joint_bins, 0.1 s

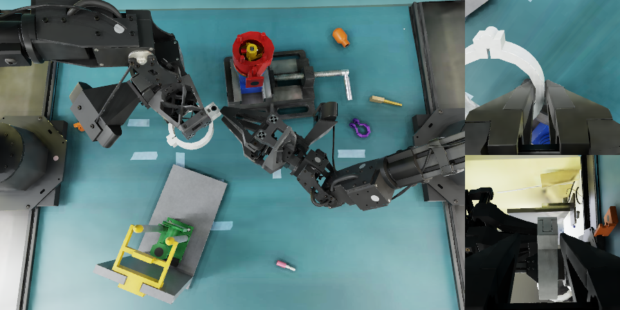R joints 15 19 36 58 -68 62, 44 17 168, 61 79 0, -2 1 -100, 31. L joints 9 3 10 0 76 151, 55 102 167, 0 0 -100, 80 60 0, 7. Camera -142 2 673, 23 2 -97, -1 -100 -2

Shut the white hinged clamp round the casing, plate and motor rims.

127 129 127 127 129 128 104 128 128 128 128 128 128 0
